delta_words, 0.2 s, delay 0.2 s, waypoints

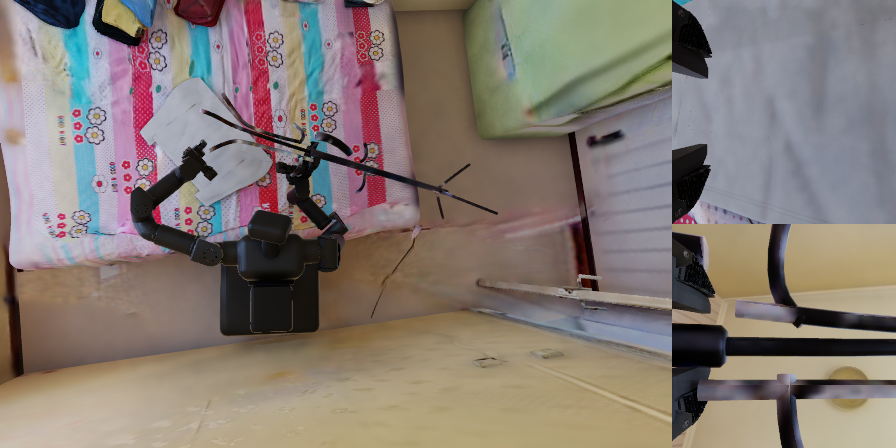R 202 1823 477, 31 -89 34, 9 -33 -94, 45. L -364 2105 530, -14 89 43, -73 20 -66, 60. Camera 2223, 15 98 8, 99 -15 0

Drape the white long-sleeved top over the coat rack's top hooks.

R up 3 tipaway 1 tipleft 1 close 45 L left 41 down 3 near 41 tipnear 2 tipleft 2 open 1
